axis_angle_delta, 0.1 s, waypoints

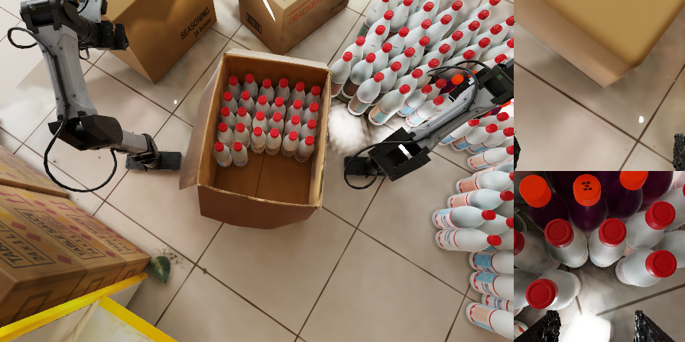R 142 -595 241, 31 -43 -85, -76 -64 5, 46. L 271 453 304, 45 2 -89, 2 -100 -1, 94. Camera -264 9 979, 24 1 -97, 3 -100 0

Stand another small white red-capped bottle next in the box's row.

right position: -2.7 -7.0 -4.0; rotation: -0.34 -0.40 -0.85 18.2; gripper: 4.7
left position: 0.0 0.0 0.0
